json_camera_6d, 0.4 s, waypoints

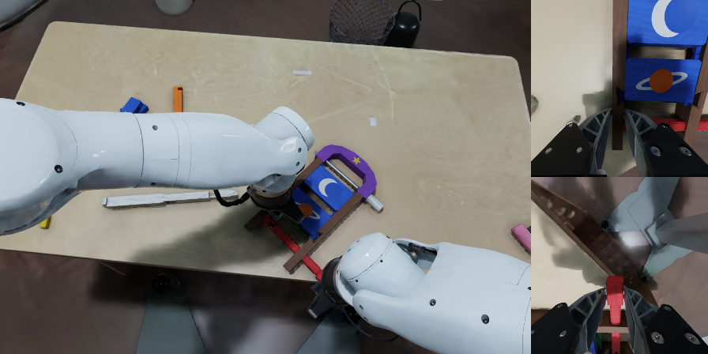R 110 186 708, -14 26 95, -72 63 -28, 22. L 5 64 762, -1 41 91, 72 64 -28, 16. Camera 745, 0 -41 -91
{"right": {"position": [0.110, 0.186, 0.708], "rotation": [0.679, 0.727, -0.099, -0.720, 0.634, -0.282], "gripper": 0.022}, "left": {"position": [0.005, 0.064, 0.762], "rotation": [0.695, -0.654, 0.297, 0.719, 0.637, -0.279], "gripper": 0.016}}

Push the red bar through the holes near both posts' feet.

{"right": {"position": [0.109, 0.186, 0.710], "rotation": [0.679, 0.727, -0.104, -0.720, 0.633, -0.283], "gripper": 0.000}, "left": {"position": [0.008, 0.068, 0.761], "rotation": [0.694, -0.654, 0.299, 0.720, 0.632, -0.288], "gripper": 0.000}}
